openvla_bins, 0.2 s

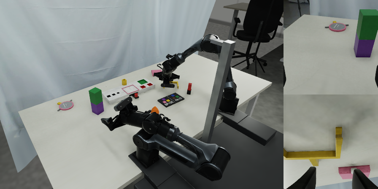R 159 -98 1357, 4 26 97, -99 -12 8, 39. L -128 87 898, -77 -8 64, 60 -44 67, 100. Camera 722, 0 -84 -54

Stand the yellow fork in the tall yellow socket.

127 129 132 127 127 124 98 128 128 128 128 128 128 255
